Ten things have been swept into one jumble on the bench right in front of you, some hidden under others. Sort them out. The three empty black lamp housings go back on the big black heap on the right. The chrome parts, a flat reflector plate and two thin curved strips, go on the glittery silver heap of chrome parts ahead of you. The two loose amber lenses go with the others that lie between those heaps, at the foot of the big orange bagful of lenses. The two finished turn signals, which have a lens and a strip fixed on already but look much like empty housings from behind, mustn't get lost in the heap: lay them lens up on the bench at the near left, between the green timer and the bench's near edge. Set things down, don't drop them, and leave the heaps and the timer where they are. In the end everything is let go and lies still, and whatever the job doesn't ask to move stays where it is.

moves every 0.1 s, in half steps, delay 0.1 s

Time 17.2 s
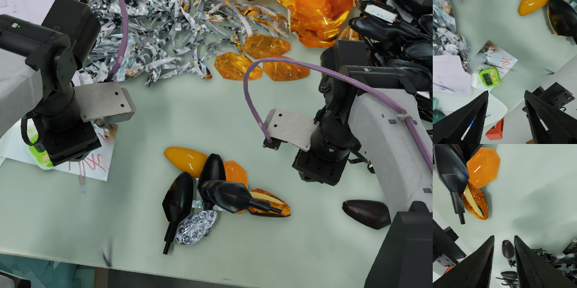C568 R549687316497600494543507590030 L461676321501600502544501410057

R414498470499550510500
R414500470498552511500
R413500472496556510500
R423500476496550510500
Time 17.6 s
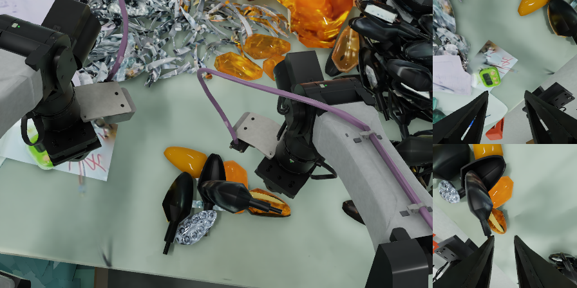C568 R537687311495600494560508580030 L461676321501600502544501410057

R420500476496552510500
R419500472498558511500
R436500479498548509500
R432500478498550511500
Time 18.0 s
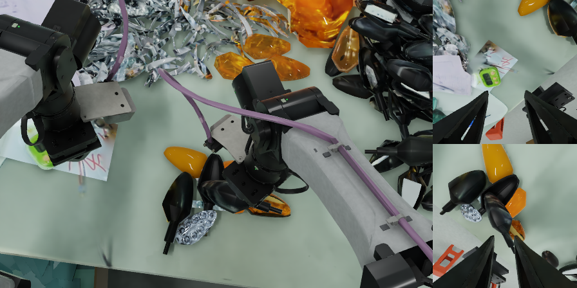C568 R525687307492600494574510566030 L461676321501600502544501410057

R429500481498556511500
R422500477498562511500
R419498474495564512500
R428498479495568512500
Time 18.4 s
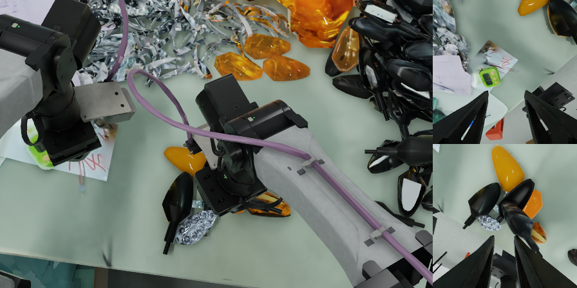C568 R516687303489599495587512547030 L461676321501600502544501410057

R437498485496566510500
R453498491499552510500
R460498491499550510500
R466500494499548510500
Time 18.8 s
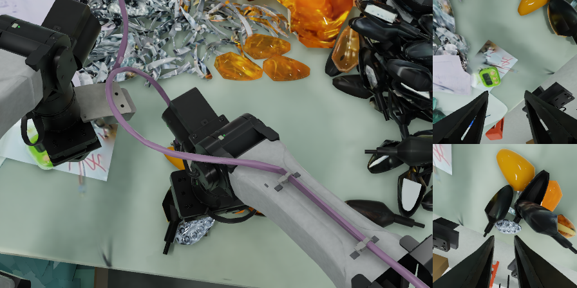C568 R509687301487599497596514524030 L461676321501600502544501410057

R467498492498544509500
R468498494498540509500
R471498496498540509500
R473498498499538510500
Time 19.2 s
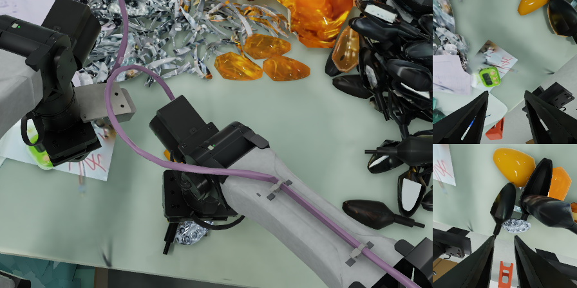C568 R505687299485599498599515505030 L461676321501600502544501410057

R476498497501534508500
R477500496501532508500
R476498497501532508500
R482498500502524507500
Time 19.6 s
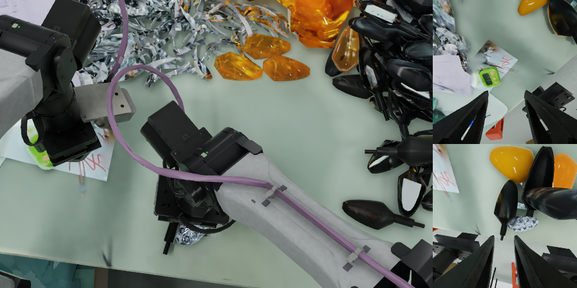C568 R503688298483599499598517491030 L461676321501600502544501410057

R487498502502516507500
R492498503503510505500
R495498503502506504500
R495498503503504503500
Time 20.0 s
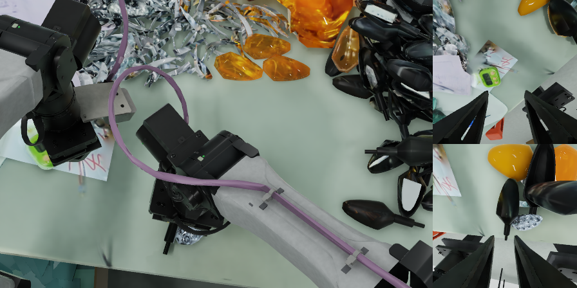C568 R502688298482598500597517485030 L461676321501600502544501410057

R496498502503504503500
R496498502
R496498502
R497500500
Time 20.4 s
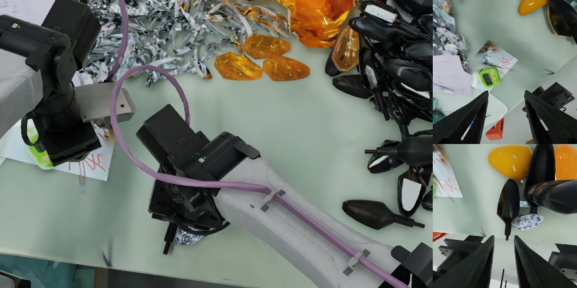C568 R501687299481598501597519484030 L461676321501600502544501410057

hold
hold
hold
hold
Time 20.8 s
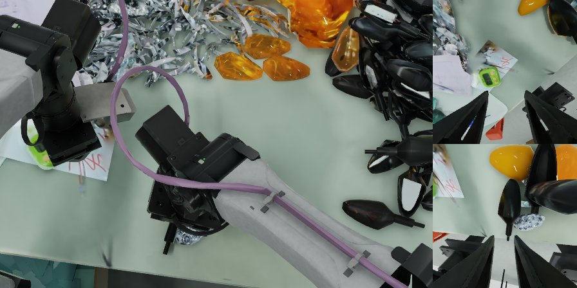C568 R501687299481598502597519483030 L461676321501600502544501410057

R499520483500502500500
R499536470500504500500
R499544465498506499500
R494540482503508500500
R489532501504508501500
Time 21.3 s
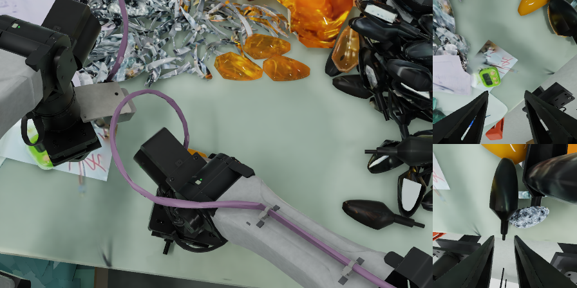C568 R502694292482598499597517482030 L461676321501600502544501410057

R489528509506506502500
R491528511504504501500
R493530508
R496530505
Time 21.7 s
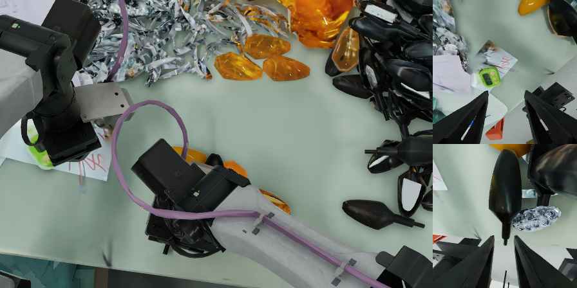C568 R500697292480598502596520481030 L461676321501600502544501410057

R497530503
R499526502
R500526503
R500524503
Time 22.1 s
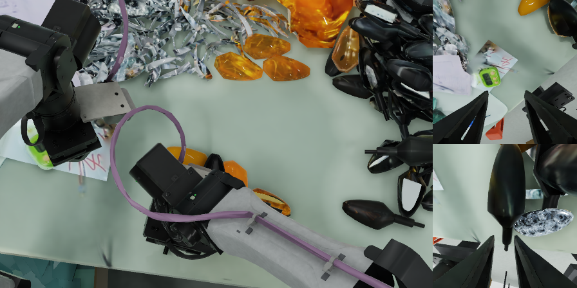C568 R499699292479598502596521481030 L461676321501600502544501410057

R503520503
R503518503
R506514502
R506514502500502494500
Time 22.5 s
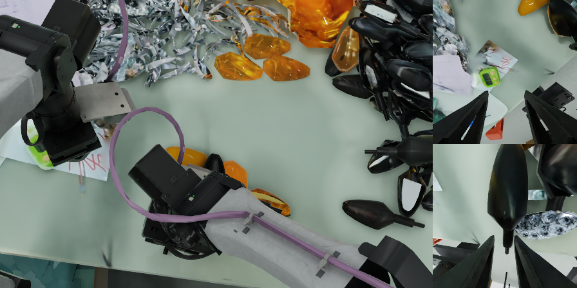C568 R499700293479598503596521481030 L461676321501600502544501410057

R507514501498502493500
R507514501498502493500
R506512500
R503506500
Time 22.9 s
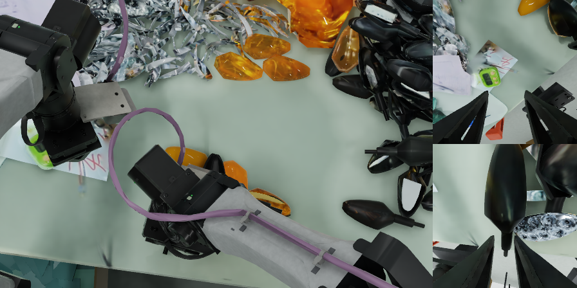C568 R500701293481598502596519480030 L461676321501600502544501410057

hold
hold
hold
R500500500500500500479
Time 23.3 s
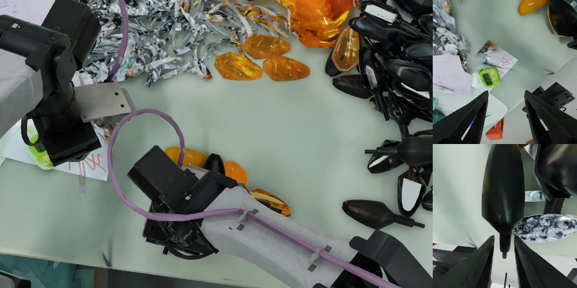C568 R500702293482598502596518480030 L461676321501600502544501410057

R499498502499500502479
R499498502499500502488
R497498500499500502493
R497498500500500503493
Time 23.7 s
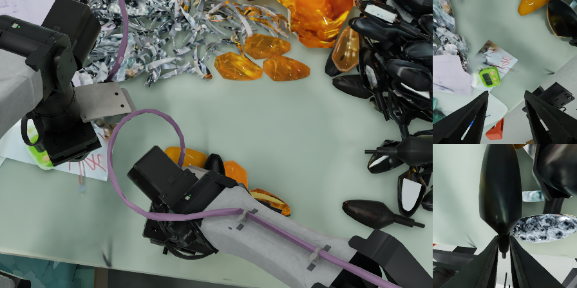C568 R500702293482598502596518480016 L461676321501600502544501410057

R497498500500500503493
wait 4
R497472500497502503484 L516496503505506486513
R497448500495504506490 L530492505509510471513
R496422499487514515490 L546488505514514459508
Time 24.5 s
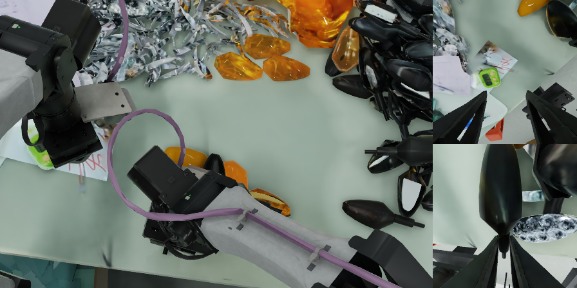C568 R500701292483598501596517479016 L462677321505600502543500410069

R495404503482524524490 L552480508519518450500
R501404511477530530490 L559476512522520447500
R508412512471532530490 L560476513523522446500
R513420519468530531490 L563474515523522446500
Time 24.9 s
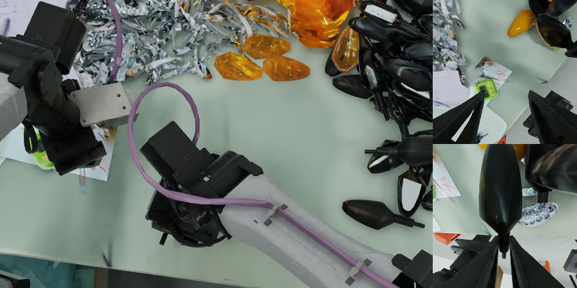C568 R500688295470595497589527464016 L468675320526596508538497408070

R512422523467530532490 L563472515525522444500
R511422530467528535490 L565470517526522443500
R509426535467528535490 L565468517527522444500
R509432535466526536490 L565464517529522443500
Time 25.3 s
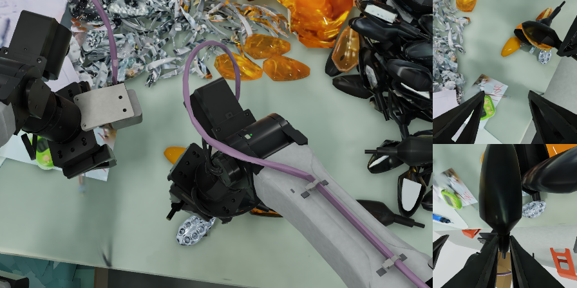C568 R504678303454589492576534445016 L475675320549586512531495405070

R509436535464526535490 L566462518529522443500
R509438532463526537490 L564460518530522441500
R508436533464526538490 L564456518531522443500
R505436531466528539490 L564454518533522441500
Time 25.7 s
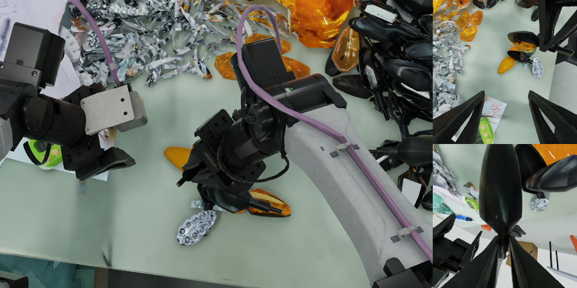C568 R507671311440579488561535429016 L482674321569571514524496403070

R503438530466528539490 L564450518533522441500
R502440525466528539490 L561448518534520440500
R499444526465528541490 L561446518533520441500
R495456514472520532490 L545452515527516454500
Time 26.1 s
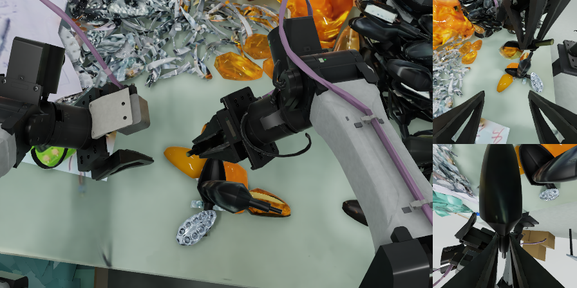C568 R510665317427567489543533416016 L489672322585550515517501401070

R495458512472520532490 L545452515525516456500
R494456513475520531490 L542456513525516456500
R497460516478520528490 L539464507521516460500
R497462516478520528490 L534462506521516460500
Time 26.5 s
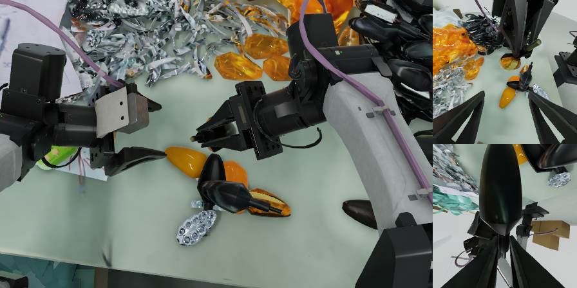C568 R511662319419558490530527409016 L494670323593534515514505401070

R497464516479520530490 L533458508523516462500
R497466516478520531490 L530460505523516462500
R496474510483516525490 L524462503521514470500
R496478507482514524490 L524458503523514470500
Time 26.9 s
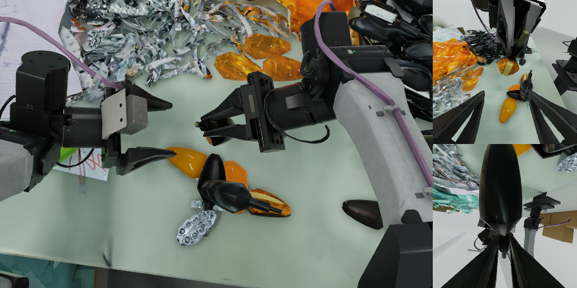C568 R511659321413550494519522404016 L497670324597519512511507401070

R496476507482516524490 L524456503526514467500
R499472507483516525490 L524464500523514467500
R499474504487512521490 L515464498521512476500
R497472500493506518490 L511454496523510483500
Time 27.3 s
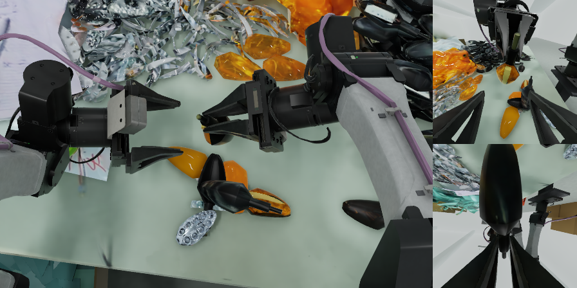C568 R511660323410544497511515402016 L500670325599507510509508401070

R494472498498502514490 L507454495523508488500
R497474495499502513490 L507470495517506493500
R497476495501500511490 L505478497512504495500
R498476493501500511490 L504482495511504496500
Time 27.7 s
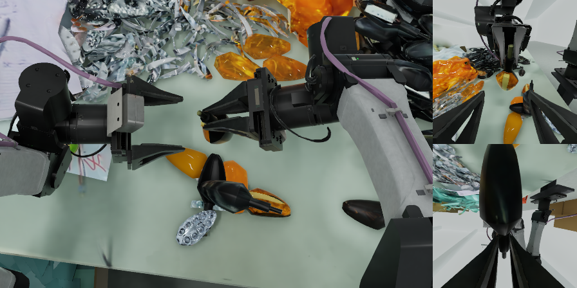C568 R511659323409542498509514401016 L500666325600503508508514401070

R498478493499500510490 L503486497510504498500
R500484494499500507490 L501492498507502498500
R498492496 L503494500
L502494501
